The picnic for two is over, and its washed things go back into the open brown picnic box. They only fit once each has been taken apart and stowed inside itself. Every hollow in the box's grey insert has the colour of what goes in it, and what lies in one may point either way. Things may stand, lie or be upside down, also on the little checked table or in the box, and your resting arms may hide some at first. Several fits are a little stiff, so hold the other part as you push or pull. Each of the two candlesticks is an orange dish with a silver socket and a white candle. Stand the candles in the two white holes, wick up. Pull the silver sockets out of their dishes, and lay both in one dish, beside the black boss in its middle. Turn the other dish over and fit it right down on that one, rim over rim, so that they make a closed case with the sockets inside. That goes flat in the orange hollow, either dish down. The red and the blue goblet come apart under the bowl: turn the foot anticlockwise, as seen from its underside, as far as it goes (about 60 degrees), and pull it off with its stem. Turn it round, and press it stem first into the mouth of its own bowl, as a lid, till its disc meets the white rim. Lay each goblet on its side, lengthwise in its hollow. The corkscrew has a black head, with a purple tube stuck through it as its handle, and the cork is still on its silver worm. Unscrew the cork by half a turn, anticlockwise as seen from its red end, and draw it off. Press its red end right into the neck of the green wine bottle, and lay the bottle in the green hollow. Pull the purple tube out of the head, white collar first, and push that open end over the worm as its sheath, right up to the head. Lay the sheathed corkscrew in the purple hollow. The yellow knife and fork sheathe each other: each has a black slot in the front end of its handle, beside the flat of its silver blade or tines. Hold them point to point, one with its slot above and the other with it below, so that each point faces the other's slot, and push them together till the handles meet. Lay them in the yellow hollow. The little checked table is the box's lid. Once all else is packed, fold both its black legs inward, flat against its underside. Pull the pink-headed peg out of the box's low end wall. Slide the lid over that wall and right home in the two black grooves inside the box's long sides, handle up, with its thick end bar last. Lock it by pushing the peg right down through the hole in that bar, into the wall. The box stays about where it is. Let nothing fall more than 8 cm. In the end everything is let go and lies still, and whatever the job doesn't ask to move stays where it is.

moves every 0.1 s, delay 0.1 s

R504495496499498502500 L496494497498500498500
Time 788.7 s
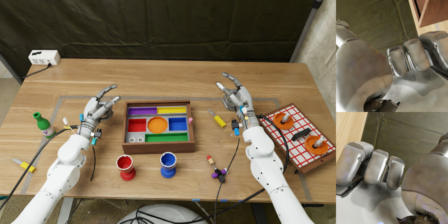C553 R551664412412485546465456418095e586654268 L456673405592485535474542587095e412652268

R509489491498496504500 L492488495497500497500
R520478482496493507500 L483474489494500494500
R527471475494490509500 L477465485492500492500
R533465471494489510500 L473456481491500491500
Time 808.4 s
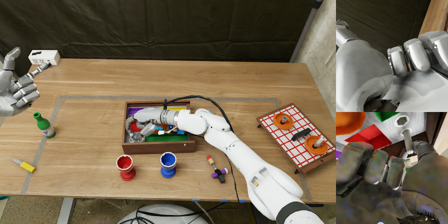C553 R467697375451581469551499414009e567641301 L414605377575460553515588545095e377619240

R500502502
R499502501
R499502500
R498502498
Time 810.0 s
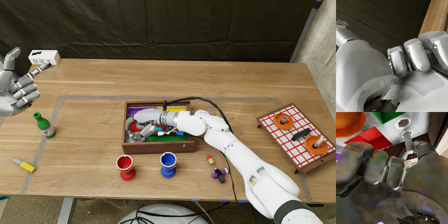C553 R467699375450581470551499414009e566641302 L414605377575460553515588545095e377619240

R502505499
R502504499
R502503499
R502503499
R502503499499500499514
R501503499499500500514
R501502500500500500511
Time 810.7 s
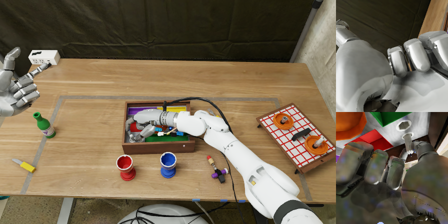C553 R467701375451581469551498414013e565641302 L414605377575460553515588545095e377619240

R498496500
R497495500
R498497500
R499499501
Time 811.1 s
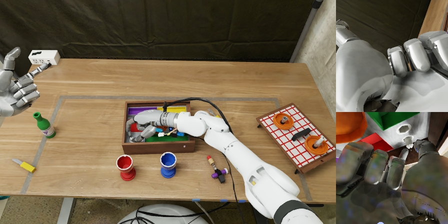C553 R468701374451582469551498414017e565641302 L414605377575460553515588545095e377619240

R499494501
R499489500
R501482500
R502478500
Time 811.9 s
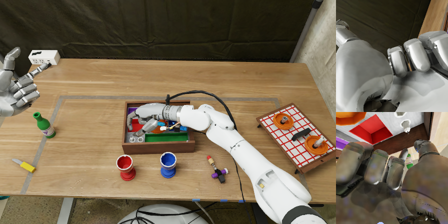C553 R471691375451582470549498413017e573642298 L414605377575460553515588545095e377619240

R531496502500506498500
R531496500500506499505
R534495501500507498505
R539495502501508498500
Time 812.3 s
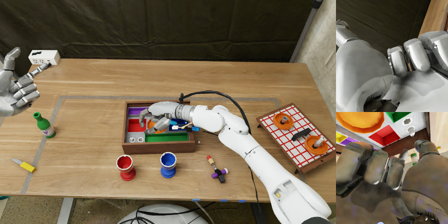C553 R483688376450583475541497409020e582644292 L414605377575460553515588545095e377619240

R526497500500505499500
R526498500500505499500
R531496501500506498500
R539495503500507497500
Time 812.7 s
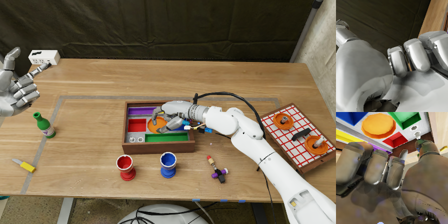C553 R494686377449584480533497406021e590644285 L414605377575460553515588545095e377619240

R526497501500505498500
R526498500500505498500
R531497500500506498500
R539496503501508498500
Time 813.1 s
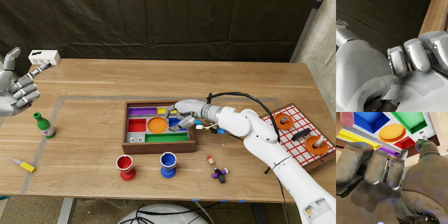C553 R506684378450585484525497403021e597642280 L414605377575460553515588545095e377619240

R526498502501505499500
R525499500500505499505
R531497501500506498505
R539496503500508497500e521486484
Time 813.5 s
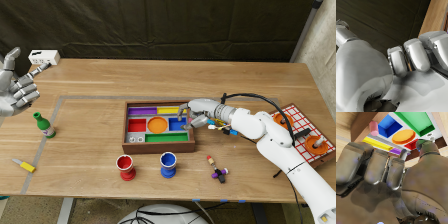C553 R516683379450586488519497402023e602640275 L414605377575460553515588545095e377619240

R526498501500505498500
R526500500501505498500
R531498501501506498500
R539498502500508498500
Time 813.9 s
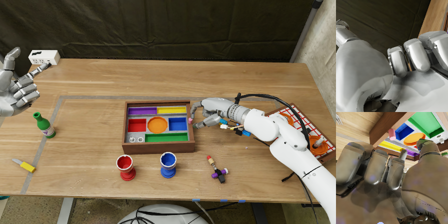C553 R529681380452587494509498400025e608636270 L414605377575460553515588545095e377619240

R526499501500505498500
R526500500500505498500
R531498501500506498500
R539498503500508498500
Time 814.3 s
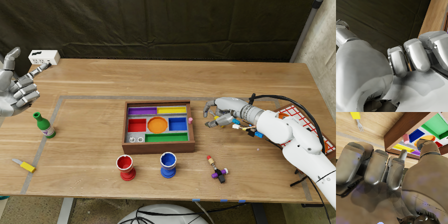C553 R541680381453588498501498400025e612632266 L414605377575460553515588545095e377619240

R526500501500505498500
R526501500500505498500
R531499501500507498500
R539499503500508498500
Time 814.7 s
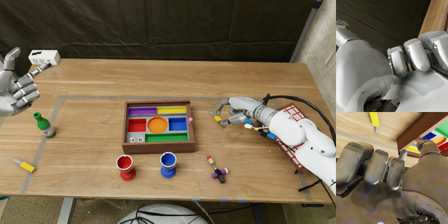C553 R552679382455589502492498400025e616629262 L414605377575460553515588545095e377619240

R525500501500505498500
R526501501500505498505
R531500501501506498505
R540500502501508498500
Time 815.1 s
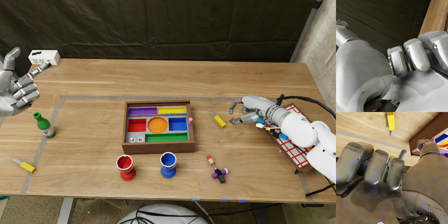C553 R562678383457590505485499401027e618626259 L414605377575460553515588545095e377619240

R527502500500506498500
R526502500499505498500
R531501501500506498500
R540500504500508498500
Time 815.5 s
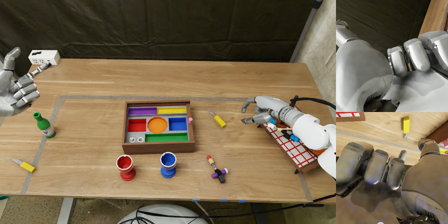C553 R575678384460591510476500403029e620623255 L414605377575460553515588545095e377619240

R526501501500505499500e499503494
R526501501500505498500e498505494
R530501502500507499500
R539501503500508498500
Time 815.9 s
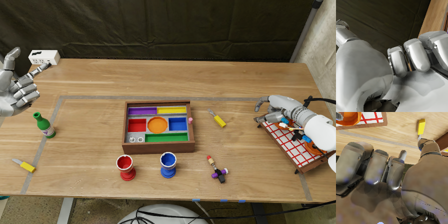C553 R587678385463592514468501405029e620623253 L414605377575460553515588545095e377619240

R526502501500505499500
R526502501500505499500
R531501502501507498500
R539501503501508498500
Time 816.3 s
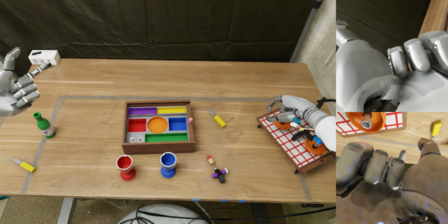C553 R599678386466593517460502408029e620623251 L414605377575460553515588545095e377619240

R525502501500505498500
R522503501500505499500
R522502502500505499500
R525502502500505499500
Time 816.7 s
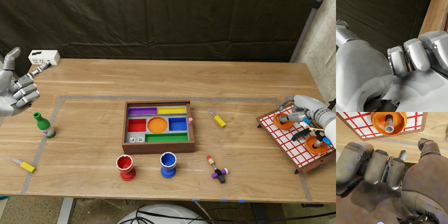C553 R608678387469593520454504411029e621622251 L414605377575460553515588545095e377619240

R520502502500504499500
R515500503501503499500
R511499502
R509500501501502499500
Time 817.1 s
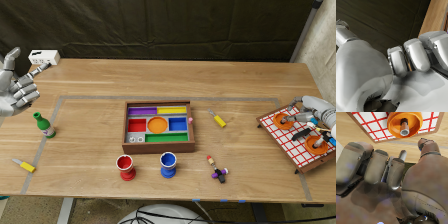C553 R617680387472593521449504414029e621622251 L414605377575460553515588545095e377619240

R508500502
R507501501500502499500
R508501501
R507501501500502500500e498505500
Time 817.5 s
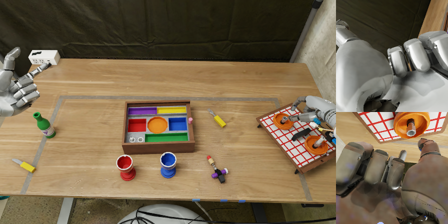C553 R620680388473594522447505415029e621622251 L414605377575460553515588545095e377619240

R506500501e498505500
R503500501
R502499501
hold
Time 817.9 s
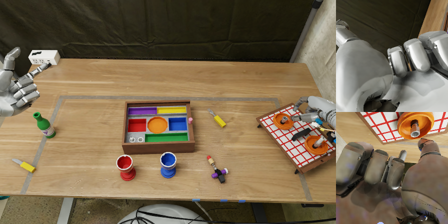C553 R622680388473594523446505416029e620623251 L414605377575460553515588545095e377619240

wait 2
R496509502
R494517504501500499500
R494516502
R495514502
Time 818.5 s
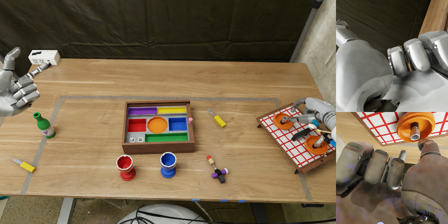C553 R621684388474594523446506416029e619625252 L414605377575460553515588545095e377619240

R496512503
R495513502
R497508502
R498506502
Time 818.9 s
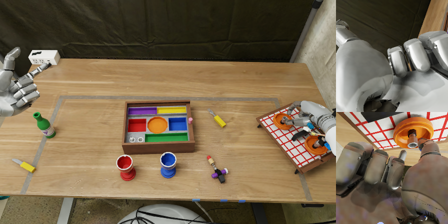C553 R619689389474594523446506416029e618627253 L414605377575460553515588545095e377619240

R498506502
R497508502
R498507501
R498506501
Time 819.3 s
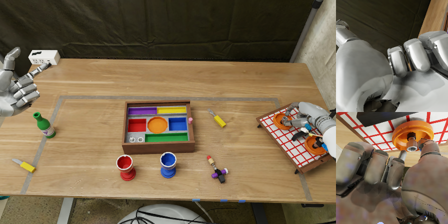C553 R619691390474594523446506416029e617628254 L414605377575460553515588545095e377619240

R498506502
R498505501
R499502501
R499500501500500499469
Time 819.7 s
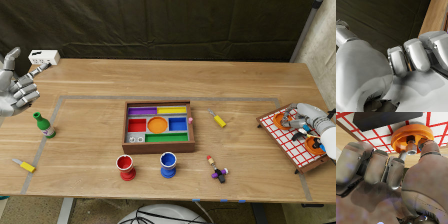C553 R618693390474594523446506416029e617629254 L414605377575460553515588545095e377619240

R499500500500500499469
R499500500500500500486
R500501500500500500486
R500501500500500500486
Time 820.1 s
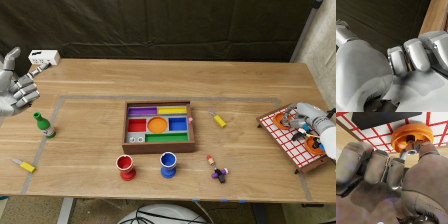C553 R618693390475594524446506416017e617629254 L414605377575460553515588545095e377619240

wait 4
R500495500
R500491500
R501483500
R502479499
R502482500498500497490
